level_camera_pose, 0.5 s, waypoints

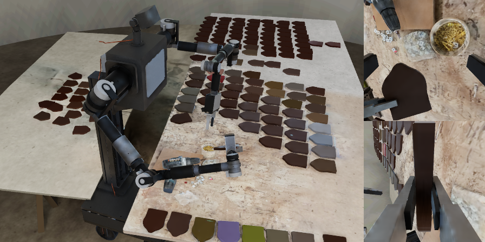R 232 1128 1416, 10 53 85, 10 84 -53, 11. L 141 1086 1547, -12 92 -38, 32 40 86, 82. Camera 1267, 0 56 83, 100 0 0
R558782604510553585510584447011 L535771637488592462532540586082

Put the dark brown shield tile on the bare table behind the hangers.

R562798566528557577481582447000
